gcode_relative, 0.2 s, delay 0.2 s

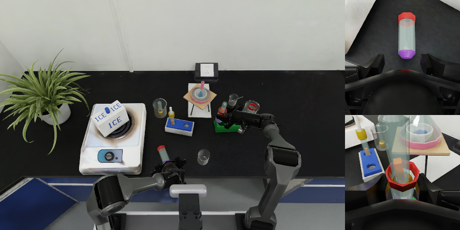R 486 -214 147, 53 74 -42, 81 -59 -3, 38. L 250 63 72, 57 22 -79, 36 -93 0, 61. Camera -117 17 998, 57 1 -82, 0 -100 -2

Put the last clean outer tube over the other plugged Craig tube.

T1 G91 G1 X-0.3 Y0.1 Z0.3 A0.0 B0.0 C0.0 S0.0
T2 G91 G1 X0.0 Y0.0 Z0.0 A0.0 B-0.2 C0.0 S62.2
